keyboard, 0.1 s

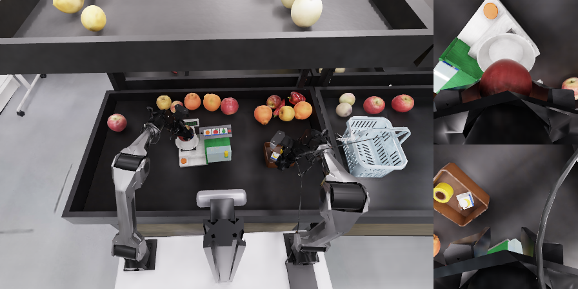R 242 879 488, -27 94 19, -60 -1 -80, 43. L -165 921 661, 28 91 32, -79 2 62, 72. Camera 1084, -2 84 54, 100 2 0

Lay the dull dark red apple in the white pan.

L> f2 x41
